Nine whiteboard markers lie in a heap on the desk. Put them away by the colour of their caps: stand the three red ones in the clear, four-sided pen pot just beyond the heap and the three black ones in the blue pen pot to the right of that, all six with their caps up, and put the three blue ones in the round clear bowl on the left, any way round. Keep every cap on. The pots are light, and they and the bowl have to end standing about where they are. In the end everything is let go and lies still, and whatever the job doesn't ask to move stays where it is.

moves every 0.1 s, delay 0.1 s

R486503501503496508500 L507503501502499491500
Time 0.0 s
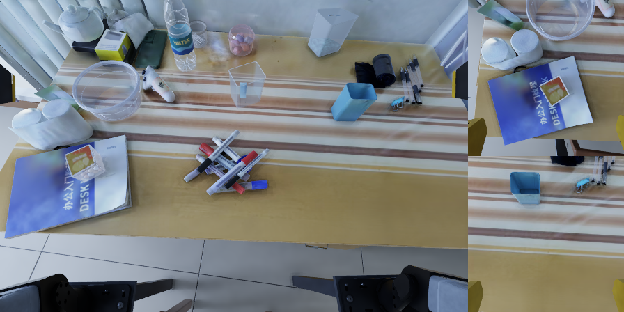C563 R593567314500588547600500501093 L415567308498589545600500504093

R472507501505492515500 L515505503504498482500
R453516495507487525500 L525510501506497470500
R441517490509484531500 L533509500509496462500
R440520484509484532500 L537512495510495456500
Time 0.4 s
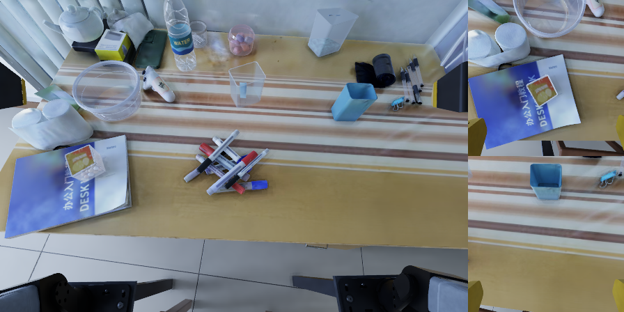C563 R584575311480587545598517510093 L418574308514588545598481508093

R443520484508486530500 L539513494510495453500
R461518486504491521500 L533515493507494458500
R478514489501496512500 L528513493506495464500
R489503497502498506500 L520509494504497476500
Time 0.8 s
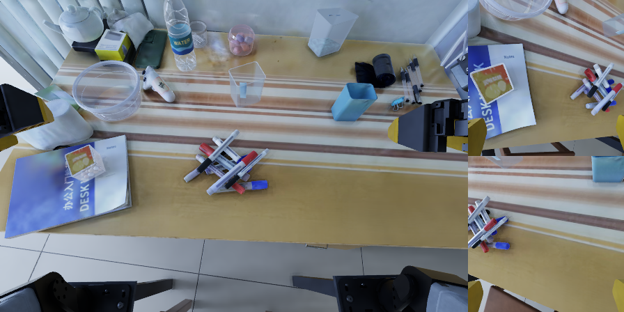C563 R572585304458581541591538518093 L426585304542577549582445516093

R493498499503499504500 L514507492502498485500
R494495501504499504500 L510498496502499491500
R494495500503499503500 L508494498503500494500
R494495499503499503500 L507491500503500495500
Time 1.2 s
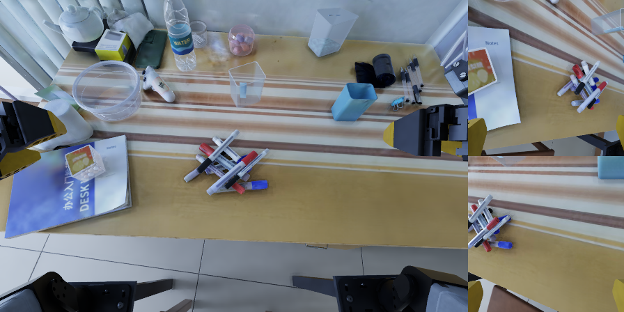C563 R572585304457580542590539518093 L428589302547573549577439518093

R494495499503499503500 L507491499503500495500
R495496499502499503500 L507491499503500495500
R496498500 L507491498503500495500
R498499500 L506493499502500496500
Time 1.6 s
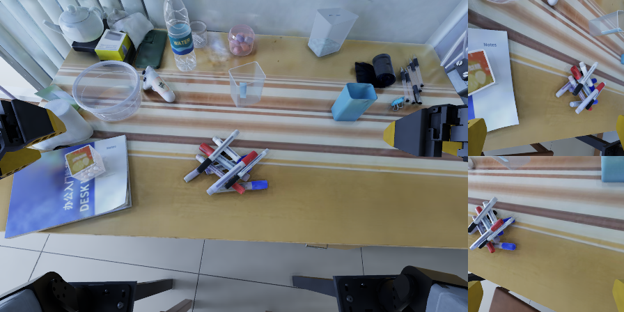C563 R571584304455578543589540519093 L428588302548572550576437517093

L504496499501500497500
L502499499
hold
hold
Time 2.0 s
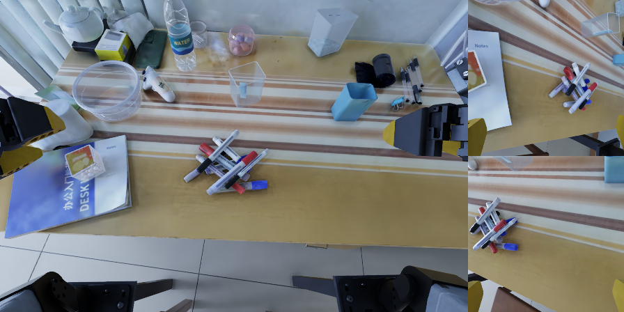C563 R571584304455578543589541519093 L430586302550570551574435516093

hold
hold
R492503501502492495460
R484505503504484491460
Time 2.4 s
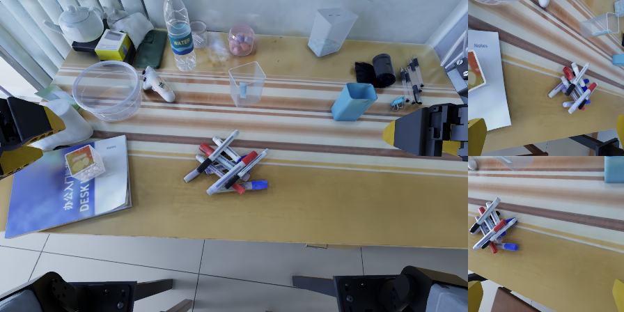C563 R570584304454578543589541521073 L429586302550570551574435516093

R475509505507474487460
R473513507508469483479
R467516508509463480490
R462517509510459479500
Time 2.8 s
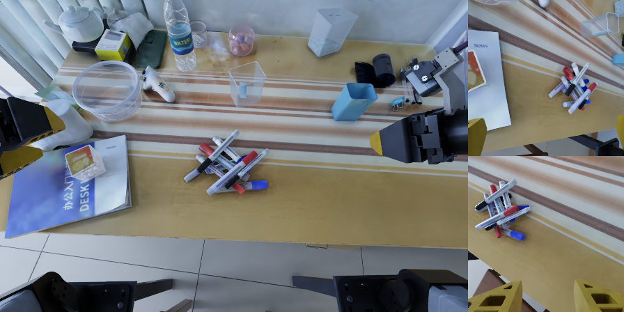C563 R557587303450581531580531551034 L429586302550570551574435516093

R460515510511457479500
R460510512513456479500
R460507513514456480500
R460508512514455481500
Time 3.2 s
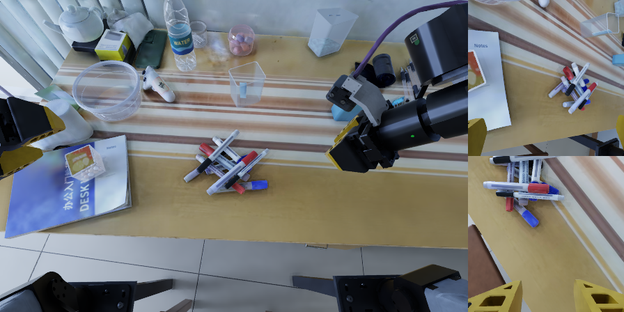C563 R541593302454588512550515585034 L429586302550570551574435516093

R461510511513455481500
R462512510511454480500
R464513508510454479500
R467514505508454478500
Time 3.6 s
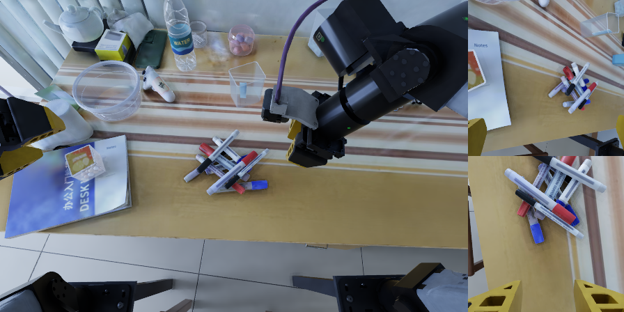C563 R523597305463593502506500600034 L429586302550570551574435516093

R470516501507454477500
R472517501506454476500
R475518500505454476500
R477519501505455475500
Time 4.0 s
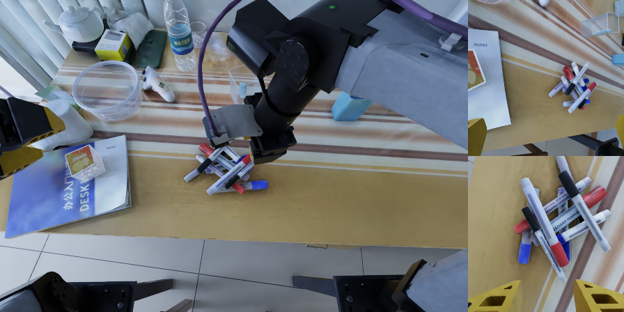C563 R506602306478598498459493591034 L430586302550570551574435516093

R478520500504458476500
R477521500504461477500
R476523502503472482500
R475526503503481486500
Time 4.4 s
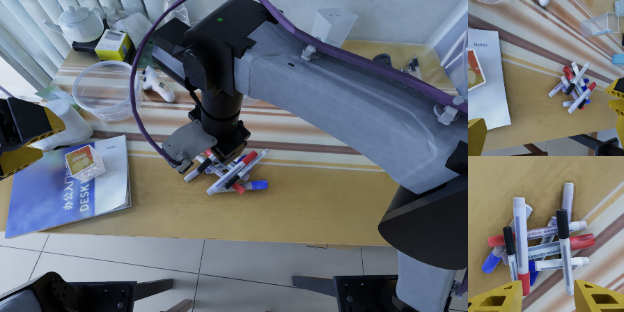C563 R490608307491600500427494568034 L430586302550570551574435516093

R488525505501492489500
R499524506499498491500
R511517504499501491500
R513510503499501492500
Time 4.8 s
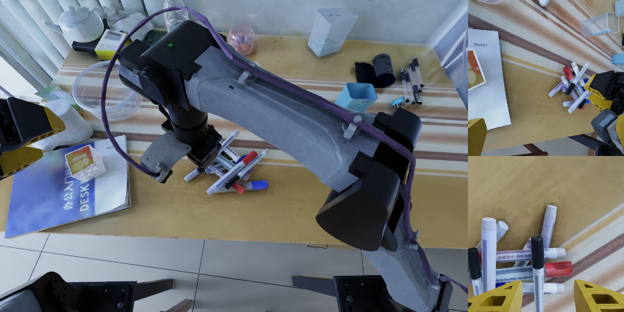C563 R483614308493600500423494563034 L430586302550570551574435516093

R513507503500501492500
R513507503500501492500
R513507503500500492500
R513507503500501492500
R512506501499500493500
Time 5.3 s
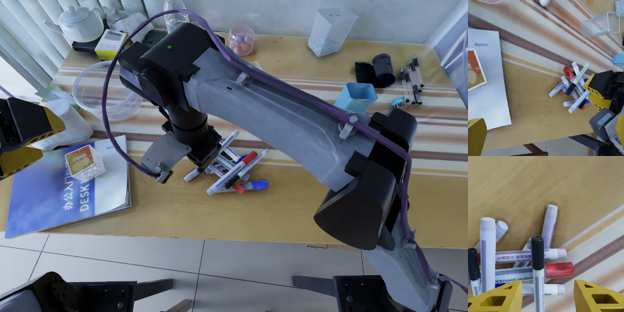C563 R483615308495600501422496563034 L429587302550570551574435516093

R510504500499500494500
R507502500499500496500
R504500500
R503500500
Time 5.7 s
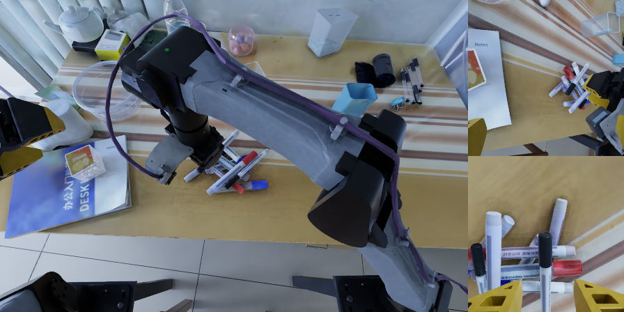C563 R485616308500600500422500563034 L429587302550570551574435516093

hold
hold
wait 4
R494506503502500503500
R489512507504500505500
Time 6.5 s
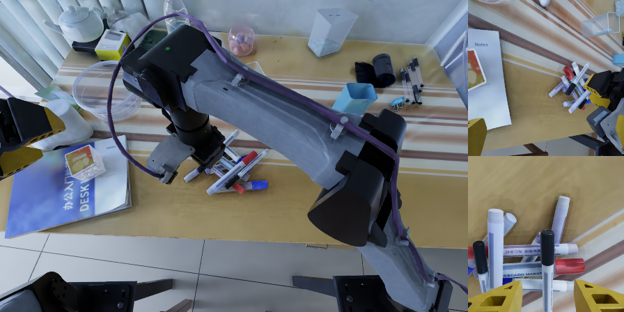C563 R486617308501600500423501563034 L429587302550570551574435516093

R487522509505501506500
R484525511506501508500
R487522509506501508500
R489515508505500508500
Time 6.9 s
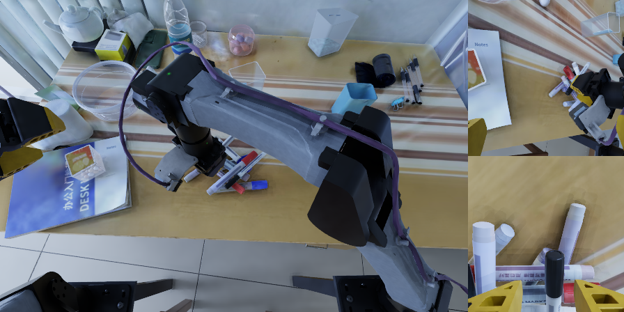C563 R487630307505600497423505563034 L429587302550570551574435516093

R492505505505500507500
R494496504504501506500
R494489505504501506500
R493488504504501505500
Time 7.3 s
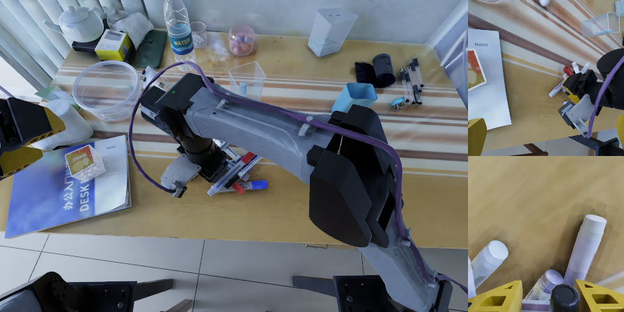C563 R488635307505600497423506563034 L429587302550570551574435516093

R494488505504501505500
R494488505504501505500
R493488504504500505500
R493488504504500505500
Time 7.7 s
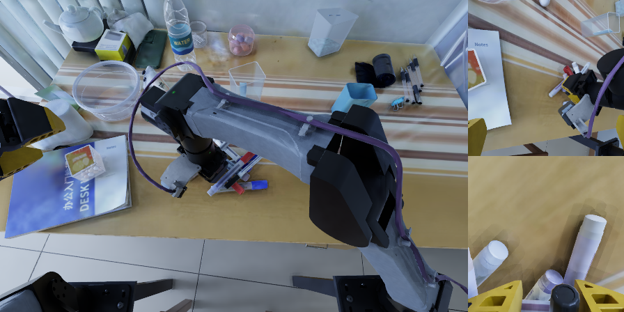C563 R488635307505600497423505563034 L429587302550570551574435516093

R494488504503500505500
R495489503503500504500
R496493502502500503500
R498498501
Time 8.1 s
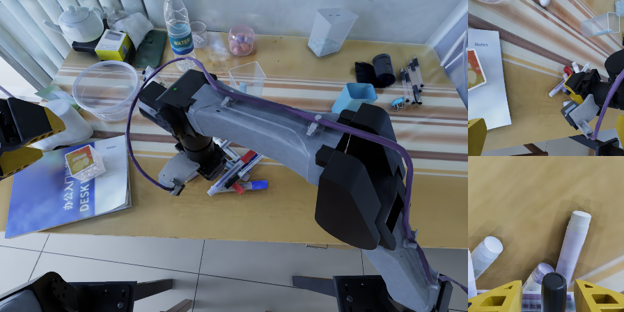C563 R486632308500600500423500563034 L429587302550570551574435516093

hold
R501502499
R501502499
R501502499
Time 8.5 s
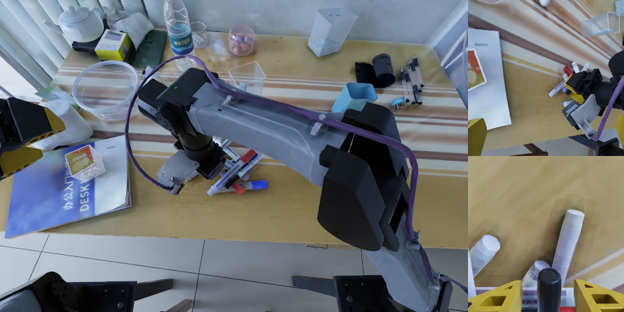C563 R486632308500600501423499563034 L429587302550570551574435516093

hold
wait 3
R500500500500500500466
R500500500500500500466
R500500500500500500486
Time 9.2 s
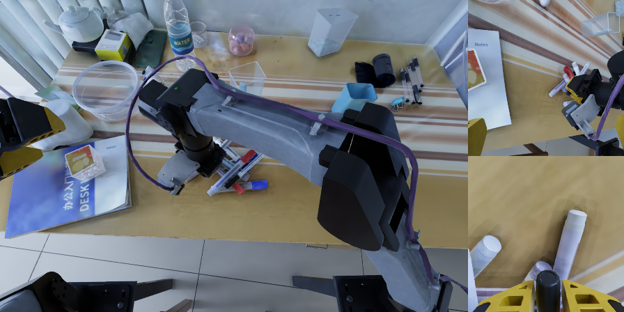C563 R486632308500600500423500563016 L429587302550570551574435516093

R500500500500500500486
R500500500500500500486
R507489500498501498490
R513477500497501497490
R517460509498505503490
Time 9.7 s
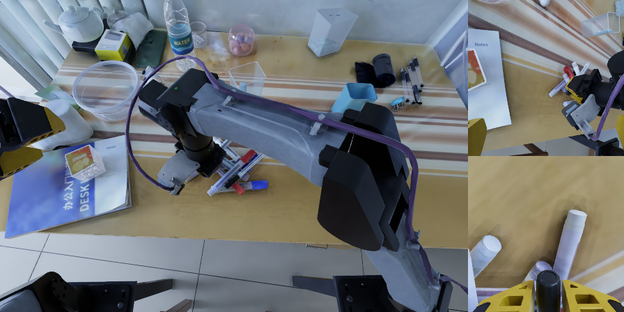C563 R486632308500600500423500563016 L429587302550570551574435516093

R518445519500507510490
R525435529503516522490
R528430534504523532490
R535438533503528536490
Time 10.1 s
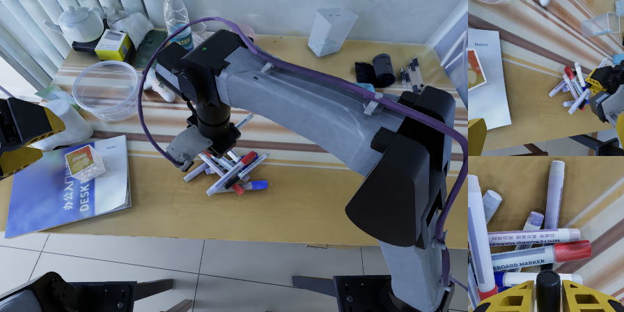C563 R497615317487599504434488574016 L429587302550570551574435516093

R532445535503530539490
R532454535503530540490
R534456535503530540490
R536454537504530541490
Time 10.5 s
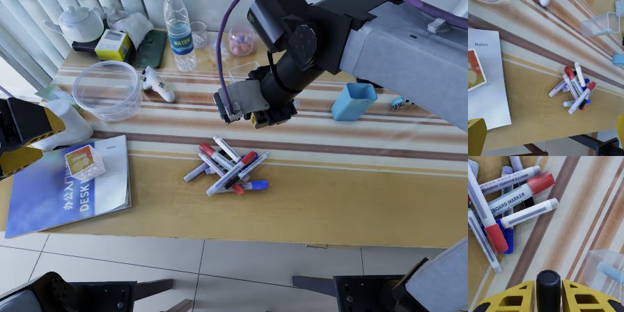C563 R516601327460590517472470591016 L429587302550570551574435516093

R537450540506530542490
R538449541507529542490
R540448541508529542490
R542448542509529541490
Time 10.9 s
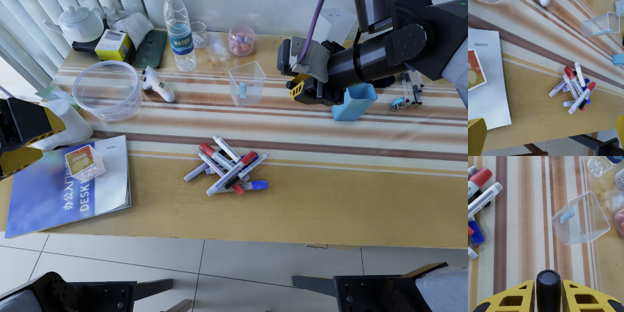C563 R535590338442572539520466592016 L429587302550570551574435516093

R545448542509529541490
R548447543511528540490
R551447543512528539490
R552450541513528538490
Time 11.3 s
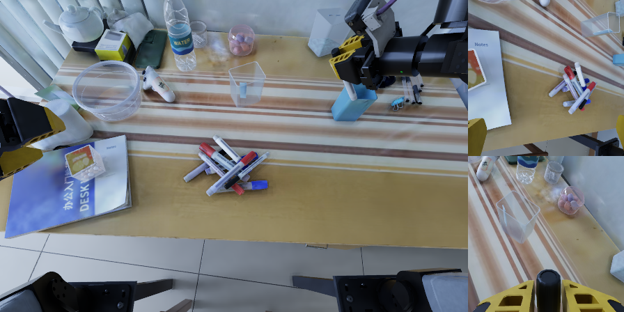C563 R555582351442549564563477574016 L429587302550570551574435516093

R553452538514528536490
R549461534514525531490
R547468531514522527490
R528489522510514517490
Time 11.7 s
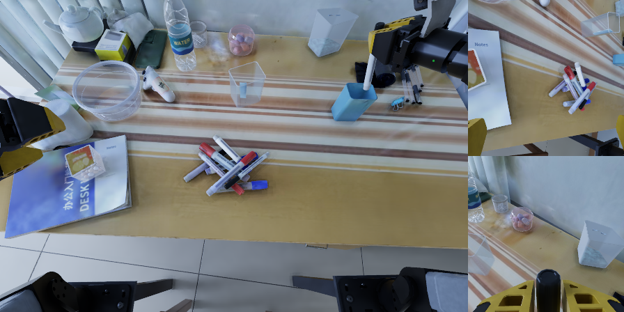C563 R573576360453529583587497550016 L429587302550570551574435516093

R512511514504508509490
R502515510501503504490
R500508510502501502490
R499497510505500501490
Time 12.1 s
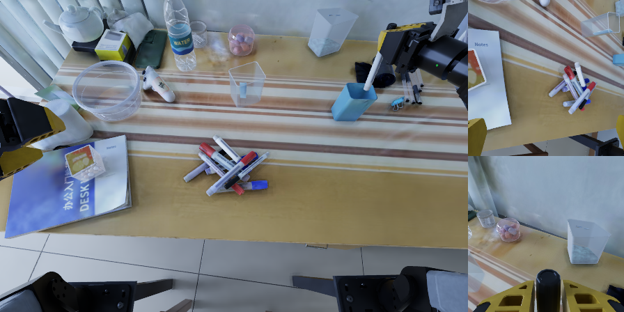C563 R576580361457527586590505544016 L429587302550570551574435516093

R499495510505500500490
R499496509505500500490
R499497509504500500490
R499497508504500500490
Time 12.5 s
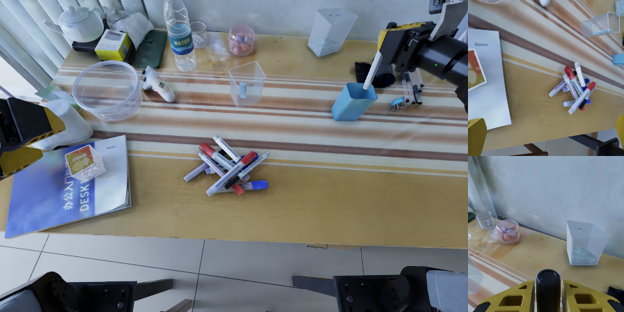C563 R577580362457525587590504543016 L429587302550570551574435516093

R498496505503500500490
R498494503503500499490
R499495502
R500497501
